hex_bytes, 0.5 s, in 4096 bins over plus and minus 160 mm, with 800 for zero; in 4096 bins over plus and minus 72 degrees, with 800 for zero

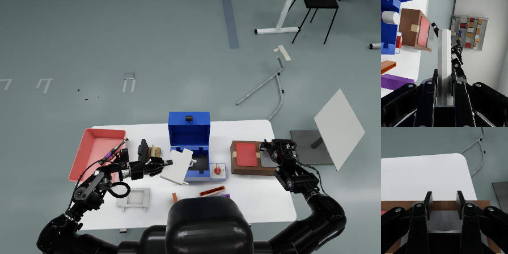R 414 1053 500, 3 63 78, 100 1 -5, 38. L -99 866 308, 94 22 27, 18 -97 16, 19. Camera 1157, -1 87 49, 100 1 0

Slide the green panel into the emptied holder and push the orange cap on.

7158016D58007FC801907800800800800800800FFF
